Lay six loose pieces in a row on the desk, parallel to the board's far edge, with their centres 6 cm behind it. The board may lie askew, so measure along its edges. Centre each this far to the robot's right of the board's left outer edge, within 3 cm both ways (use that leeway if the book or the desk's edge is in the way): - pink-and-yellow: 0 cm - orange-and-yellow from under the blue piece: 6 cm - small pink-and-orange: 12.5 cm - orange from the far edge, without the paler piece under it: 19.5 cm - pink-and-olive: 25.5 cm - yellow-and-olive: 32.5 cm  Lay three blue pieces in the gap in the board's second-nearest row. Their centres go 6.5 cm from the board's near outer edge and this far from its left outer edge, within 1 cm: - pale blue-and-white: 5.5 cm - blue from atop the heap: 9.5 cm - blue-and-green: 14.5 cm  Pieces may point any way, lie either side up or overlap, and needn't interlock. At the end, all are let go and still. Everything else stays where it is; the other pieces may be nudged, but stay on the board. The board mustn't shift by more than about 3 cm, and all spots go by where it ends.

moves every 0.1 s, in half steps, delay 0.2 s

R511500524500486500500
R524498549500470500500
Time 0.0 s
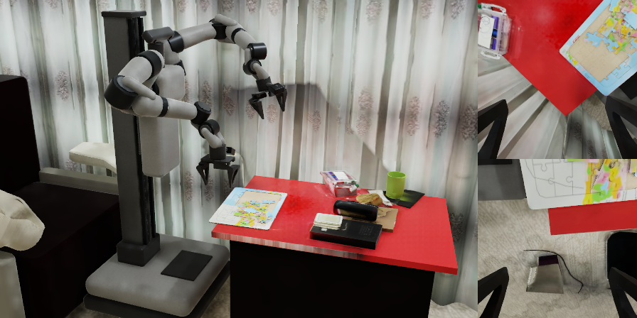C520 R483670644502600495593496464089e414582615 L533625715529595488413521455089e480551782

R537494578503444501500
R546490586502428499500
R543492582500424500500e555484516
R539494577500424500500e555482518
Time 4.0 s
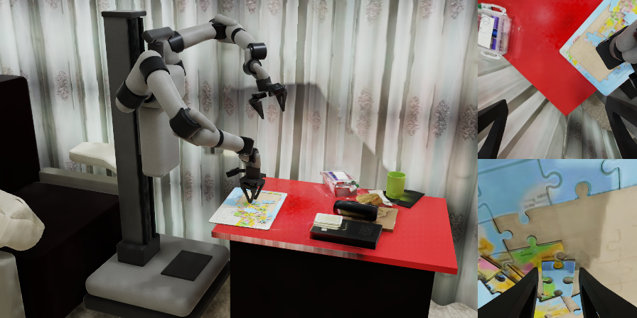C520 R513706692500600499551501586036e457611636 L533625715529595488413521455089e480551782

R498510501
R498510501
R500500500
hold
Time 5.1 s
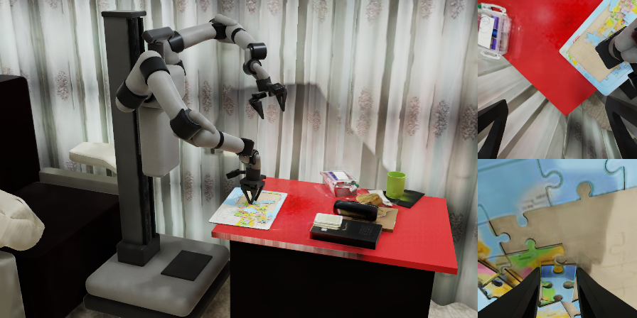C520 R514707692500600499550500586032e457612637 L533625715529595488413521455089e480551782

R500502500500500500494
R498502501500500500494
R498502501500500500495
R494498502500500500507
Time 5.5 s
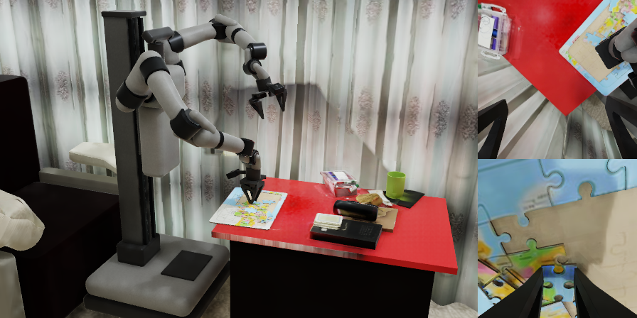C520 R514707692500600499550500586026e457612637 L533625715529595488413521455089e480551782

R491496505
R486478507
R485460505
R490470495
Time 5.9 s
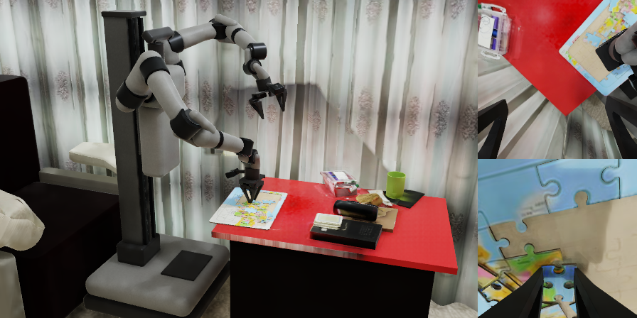C520 R512707694500600500549500587026e457612637 L533625715529595488413521455089e480551782

R498490488
R495500487
R494502489
R496502489
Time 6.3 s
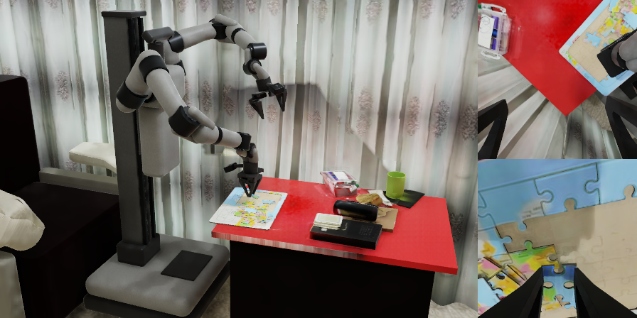C520 R512702696501600501549498587026e457609635 L533625715529595488413521455089e480551782

R497502491
R498500494
hold
hold
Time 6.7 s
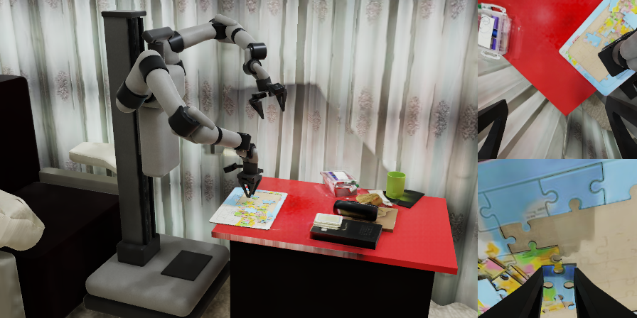C520 R511702695501600500549499587026e456609635 L533625715529595488413521455089e480551782

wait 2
R482496498500496500500
R465492498500494500500
R448500498500486500500
R443508495499480498500
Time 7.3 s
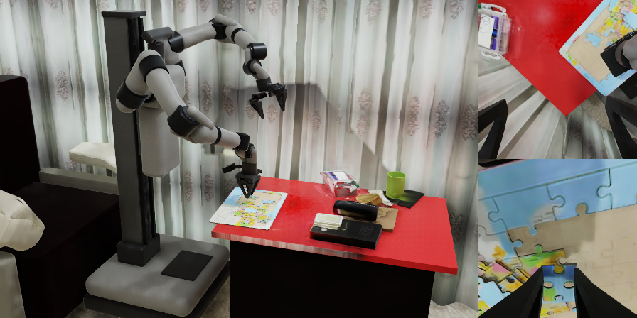C520 R508702694500600500549500587026e455609634 L533625715529595488413521455089e480551782

R464522496501486497500
R490530502501494497500
R508518504
R503506509
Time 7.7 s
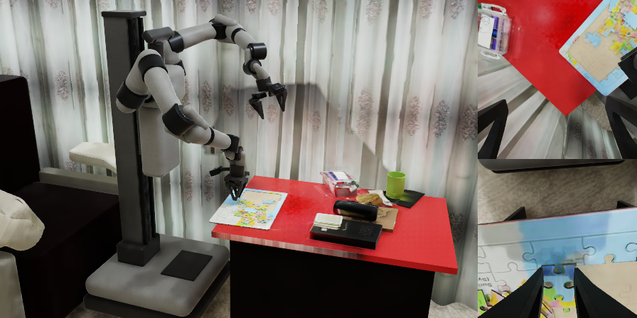C520 R498705692499600498541502591026e452607631 L533625715529595488413521455089e480551782

R505498513
R504498511
R504498511
R504498511
R503498508
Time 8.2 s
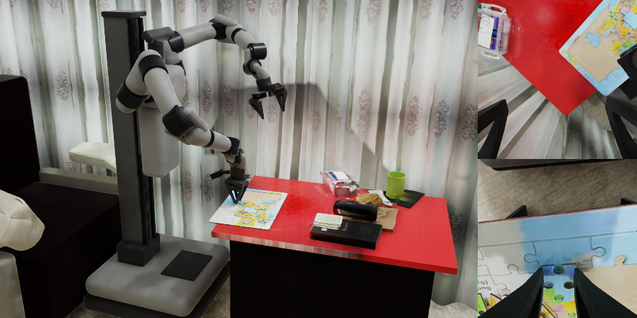C520 R499707692499600498541503591026e452608632 L533625715529595488413521455089e480551782

R501500504
hold
hold
hold
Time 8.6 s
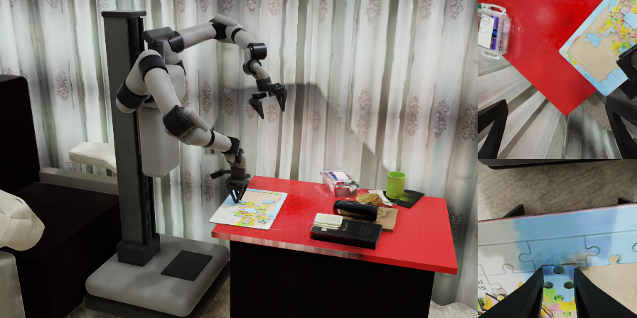C520 R499707693500600498541502591026e452609632 L533625715529595488413521455089e480551782

R501500502500498500514
R501500502500498500510
R500498500500500500505
hold
hold
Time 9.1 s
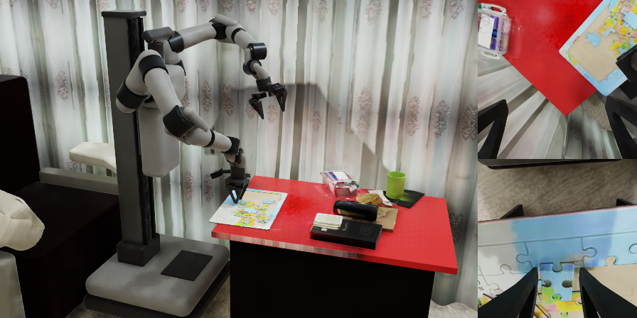C520 R499707693500600499540501592036e452608632 L533625715529595488413521455089e480551782

hold
R502480495500498500500
R504462492
R524458461500492500500
R545462431498486501500
R557482405496486501500
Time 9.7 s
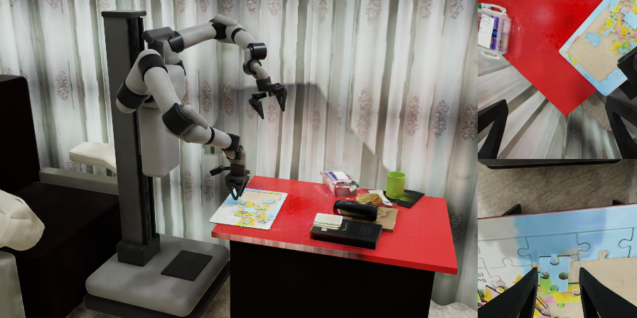C520 R499702693500600500537500593036e452606631 L533625715529595488413521455089e480551782

R557496405498484501500
R548512421500484500500
R540520439499488498500
R522528477500494500500
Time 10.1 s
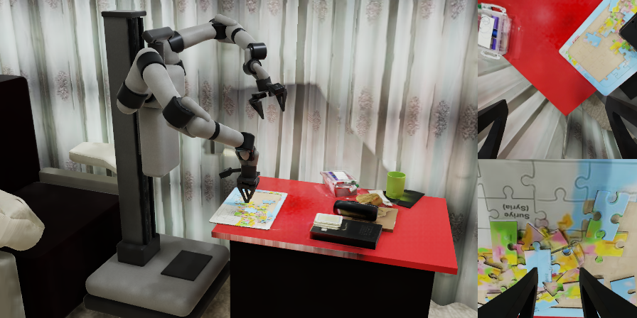C520 R510699675499600499526501597036e453601630 L533625715529595488413521455089e480551782

R504536499
R497524510
R498508505
hold
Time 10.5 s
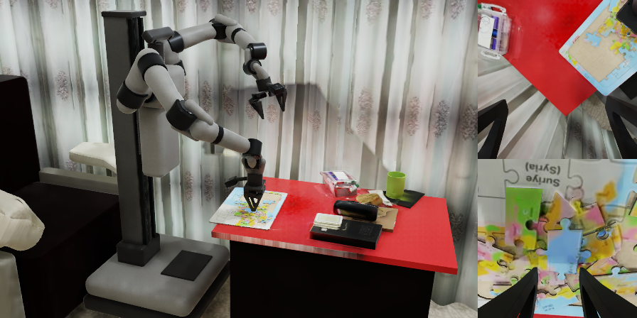C520 R514704670500600499522501598036e455604632 L533625715529595488413521455089e480551782

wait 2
R506502498500506500500
R510504498500512500500
R508504499500512500500
R502506499500506500500
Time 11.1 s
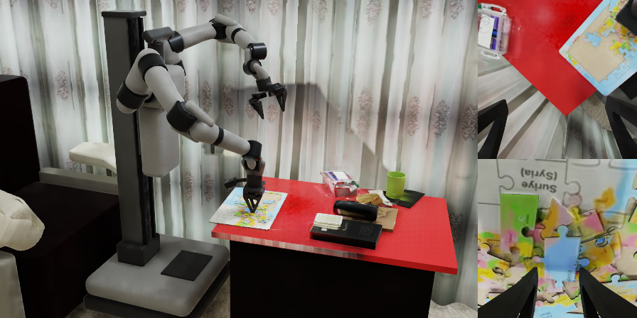C520 R514705670500600499523501597036e456605633 L533625715529595488413521455089e480551782

R497510499
R499512498
R501512497
R502510499
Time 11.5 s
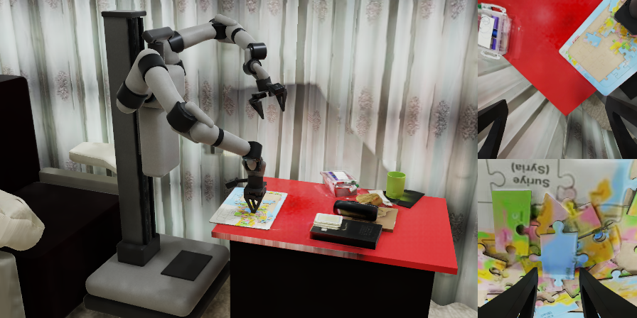C520 R515706670499600500527500596036e456605633 L533625715529595488413521455089e480551782

R500512500
R500500500
hold
hold
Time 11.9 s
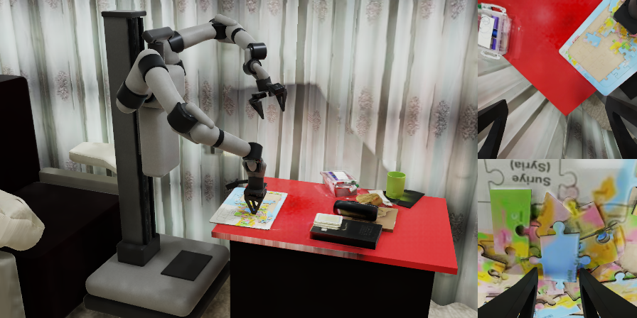C520 R515707670500600499527501596036e456606633 L533625715529595488413521455089e480551782

hold
R501502497500500500495
R501502497500500500495
R498502501500500500494
R498502501500500500494
R500502500500500500494
R500502500500500500494
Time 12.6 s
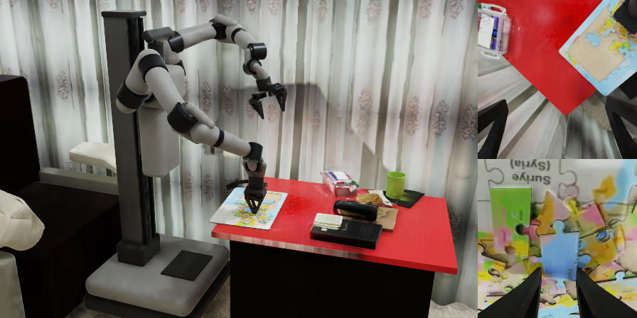C520 R516707670500600499527501596029e456606633 L533625715529595488413521455089e480551782

R498502501500500500494
R498502501500500500495
R500496500500500500495
R500490500500500500507
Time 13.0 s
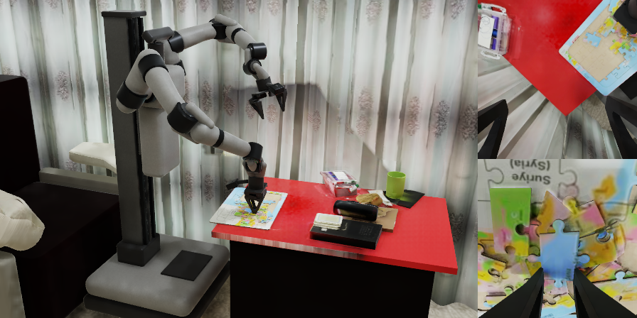C520 R516707670500600499527501596025e456606633 L533625715529595488413521455089e480551782

R500474500
R502460499
R504468492
R503486490
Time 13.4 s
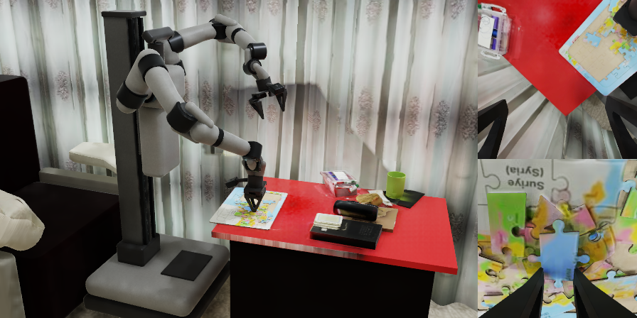C520 R515705671500600501527499596025e456605633 L533625715529595488413521455089e480551782

R499496492
R498498494
R498498494
R498498494
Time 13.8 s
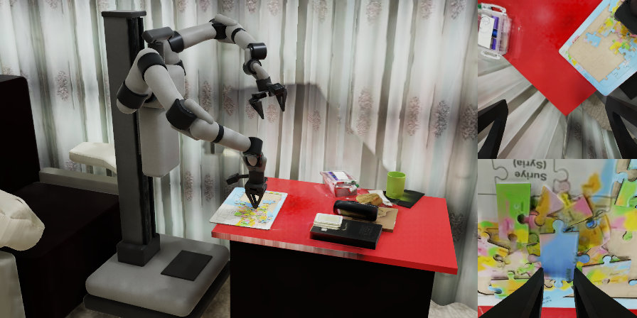C520 R516702671501600500527499596025e455603632 L533625715529595488413521455089e480551782

R499498496
hold
hold
hold
